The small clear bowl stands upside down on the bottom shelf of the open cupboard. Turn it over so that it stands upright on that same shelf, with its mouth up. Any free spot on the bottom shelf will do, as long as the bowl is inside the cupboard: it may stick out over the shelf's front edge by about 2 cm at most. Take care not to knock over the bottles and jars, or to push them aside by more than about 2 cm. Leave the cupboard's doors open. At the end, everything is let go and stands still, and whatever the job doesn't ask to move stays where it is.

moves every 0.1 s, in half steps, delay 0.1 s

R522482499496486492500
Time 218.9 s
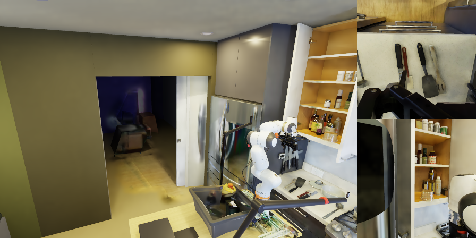C515 R762686640506600498464504593089e661624572

R544464499491472482500
R570446500489460475500
R584434503486454471500
R592428505484452471500
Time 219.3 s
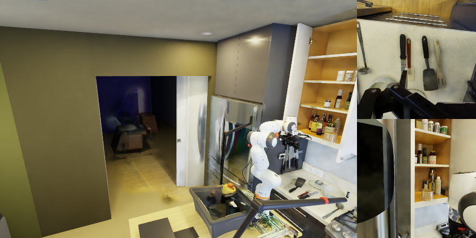C515 R769681639516599496452511587089e661624572

R599428506484450471500
R605428508484450471500
R609428508484448471500
R613428506484448471500
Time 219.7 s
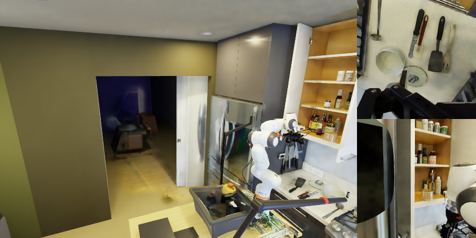C515 R782671639532595494436526572089e664624573

R613426506482450471500
R611432508484452473500
R607436510484454473500
R589448509487462479500
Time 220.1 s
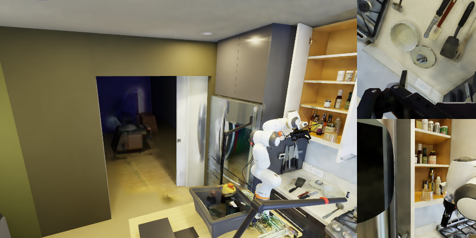C515 R797662640546589497426540554089e668623574

R587452509487464479500
R589450511487462479500
R581456509489466481500
R587456509487464479500
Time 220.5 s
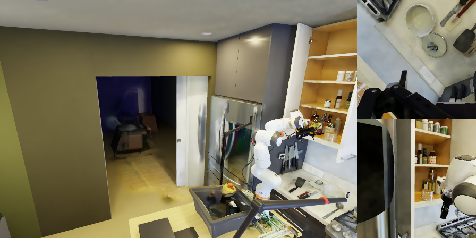C515 R806656640554584500423549541089e672623575

R593456511487462477500
R585460511487468479500
R589462511487466479500
R595462515487464477500
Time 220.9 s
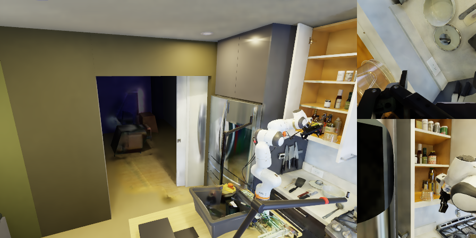C515 R818651641562578506423559524089e677622576

R583466513487468479500
R589468515487464479500
R593470517487462477500
R579474518489466481500
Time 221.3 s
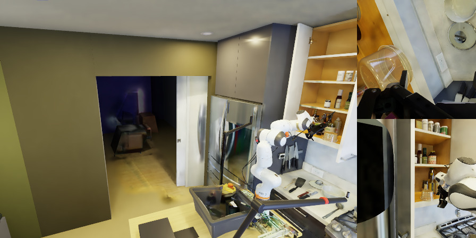C515 R830647642569572513427568507089e683622578

R579480518491468480500
R573482520491468480500
R569482520491468482500
R557484517493476486500
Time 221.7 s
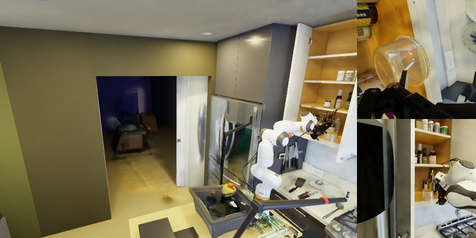C515 R839646643572567519433574495089e687623579

R551486515495478486500
R545486517495480488500
R539488516495482488500
R537488514495484490500
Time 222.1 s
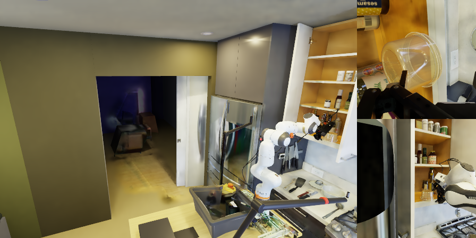C515 R845645645574563525438578486089e692624580

R535488512497486490500
R533490512497486490500
R533490510497486490500
R531490510497488490500
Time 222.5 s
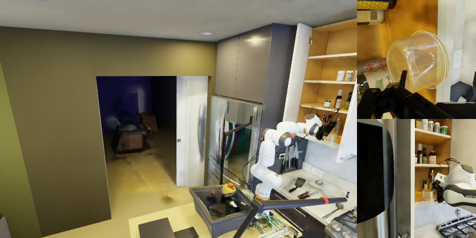C515 R848645645574561528442579481089e694624581

R525490509498490492500
R519490509498494494500
R514490507500496496500
R512490507
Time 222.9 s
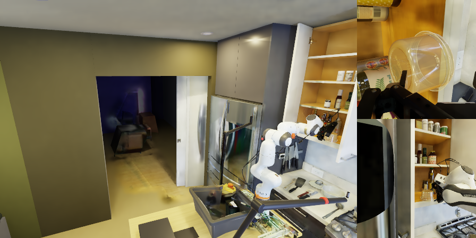C515 R850645646575560529444580479089e695624582

R512490505
R512490505
R510492505
R508494504
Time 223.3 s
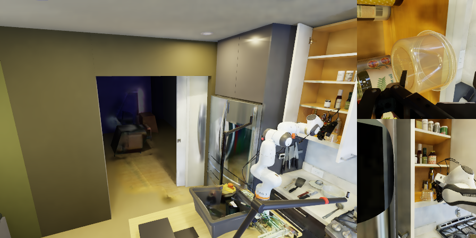C515 R851644646575559530445581478089e696624582

R504498502
hold
hold
hold
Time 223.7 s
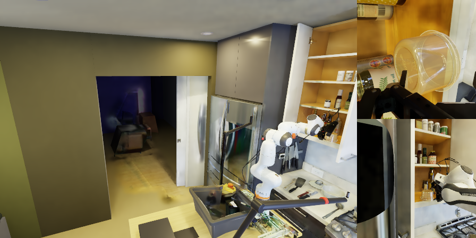C515 R852644647575559530446581478089e697625583

hold
R506504506503500490500
R515508513507498480500
R521518517510498473500
R521528519512498471500
R521528517509500479500
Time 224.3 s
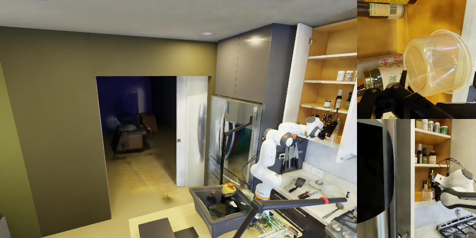C515 R856643649582547534457588482089e699625584

R521520513505500490500
R523510513
R525502513
R519496511
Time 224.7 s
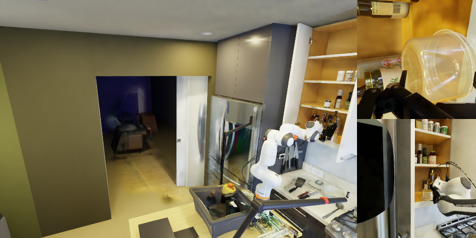C515 R859646651584543534460590484089e702626585

R514502507
R508508506
R504514504
R502518502
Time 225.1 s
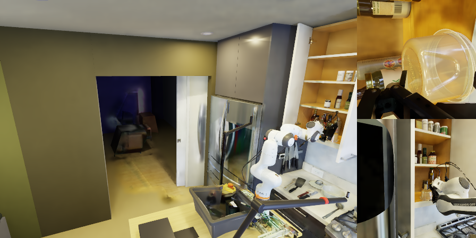C515 R861647652584542535461591484089e703627586

R500520502
R498522502
R496526500
R494524498
